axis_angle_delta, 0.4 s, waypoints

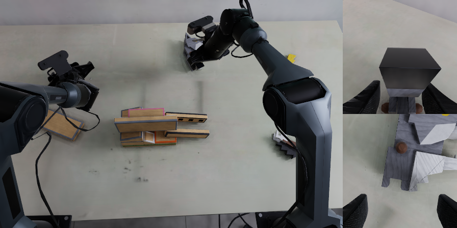R 512 -129 68, 20 22 -96, 53 -84 -8, 72. L 476 322 58, 68 54 -49, 62 -78 -1, 47. Camera 4 0 717, 44 -3 -90, -2 -100 2

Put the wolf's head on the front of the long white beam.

right position: 0.0 0.0 0.0; rotation: 0.49 -0.87 0.07 0.1; gripper: 7.4
left position: 0.9 0.6 -0.6; rotation: -0.37 -0.87 -0.32 0.3; gripper: 4.6
